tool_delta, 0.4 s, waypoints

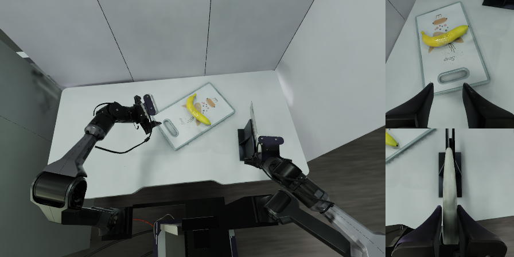R 242 718 197, 2 89 45, 100 -1 -2, 19. L -157 720 362, 48 80 37, 36 20 -91, 42. Camera 895, -1 92 40, 100 1 0

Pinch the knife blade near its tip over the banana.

R500501502500501502481 L500500500500500500500
